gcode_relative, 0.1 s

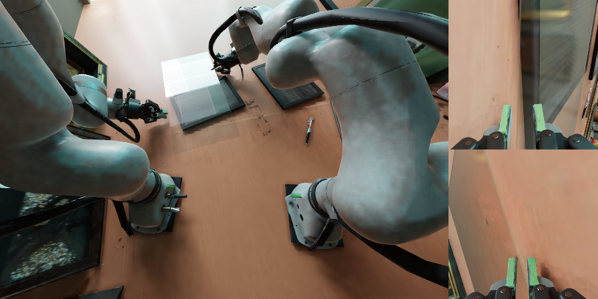R 736 147 23, 14 81 -57, -10 -56 -82, 15. L 373 364 37, 34 -76 -56, 27 -49 83, 26. Camera -61 6 600, 41 6 -91, 7 -100 -3

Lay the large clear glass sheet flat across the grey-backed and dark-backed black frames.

T1 G91 G1 X0.0 Y0.0 Z0.0 A0.0 B0.0 C0.0 S0.0
T2 G91 G1 X-0.1 Y0.2 Z-0.3 A-0.1 B0.1 C-0.2 S26.0
